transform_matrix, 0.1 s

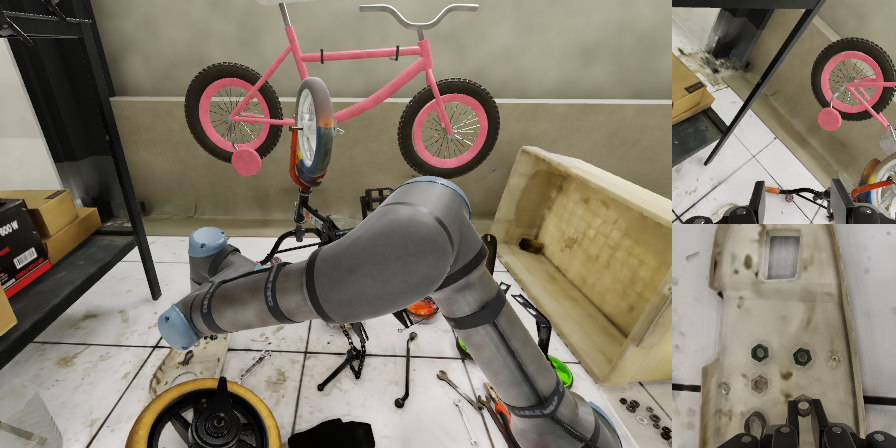R 579 199 54, 17 17 -97, -19 -96 -20, 13. L 444 283 736, 84 4 -55, 38 -76 52, 48. Camera -127 -11 705, 88 -15 -45, -17 -99 0
right matrix: 0.967 -0.191 0.171 0.579 -0.219 -0.962 0.165 0.199 0.133 -0.197 -0.971 0.054; gripper: 0.013
left matrix: 0.397 0.376 0.837 0.444 0.644 -0.764 0.038 0.283 0.654 0.524 -0.546 0.736; gripper: 0.048

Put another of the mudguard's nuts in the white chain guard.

right matrix: 0.967 -0.191 0.171 0.581 -0.219 -0.962 0.165 0.202 0.133 -0.197 -0.971 0.040; gripper: 0.000
